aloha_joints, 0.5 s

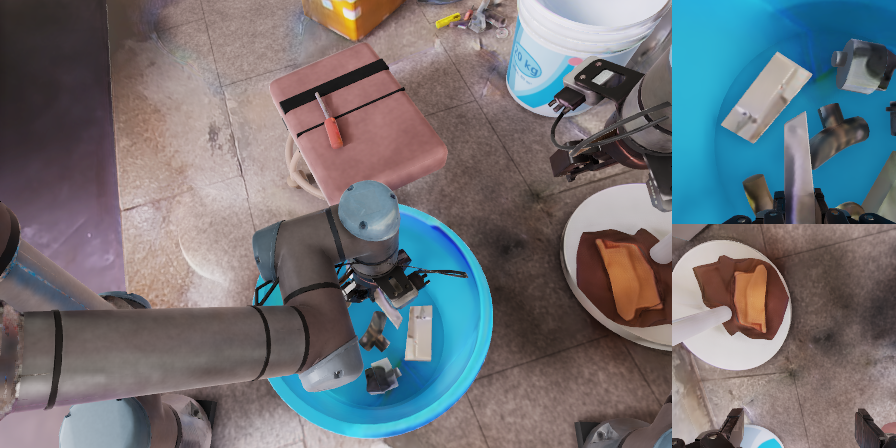R joints -38 -59 -115 -90 72 43, 353 -286 349, 31 -12 -94, -12 98 -16, 87. L joints 20 -84 126 -132 -91 -105, 269 20 74, -1 0 -100, -57 82 1, 25. Camera -2 -11 874, 45 13 -88, 6 -99 -11
[0.344, -1.463, 2.203, -2.306, -1.581, -1.828, 0.28, -0.665, -1.028, -2.002, -1.578, 1.259, 0.749, 1.00]

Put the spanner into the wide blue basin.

[0.344, -1.411, 2.232, -2.386, -1.581, -1.827, 0.00, -0.665, -1.028, -2.002, -1.578, 1.259, 0.749, 1.00]
